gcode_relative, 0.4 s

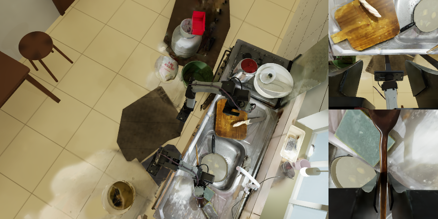R 335 -216 55, 36 -34 -87, -85 -51 -15, 14. L 270 271 355, 48 0 -88, 1 -100 0, 87. Camera 111 -330 1638, -16 28 -95, 87 49 0

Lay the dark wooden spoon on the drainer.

T1 G91 G1 X-2.5 Y-57.7 Z-4.8 A-0.4 B-0.4 C-7.5 S0.0
